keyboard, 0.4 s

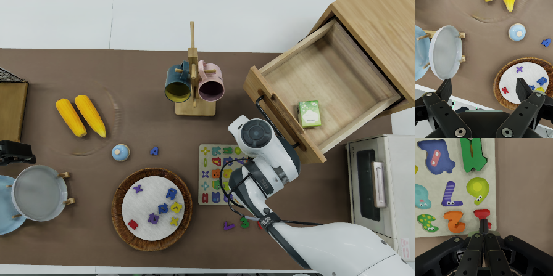R 167 830 81, 17 99 -1, 9 0 100, 0. L -433 504 10, -1 100 -10, 94 4 34, 87. Camera 859, 0 99 15, 100 0 0

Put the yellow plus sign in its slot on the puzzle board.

R> d18 r12 s52 x1
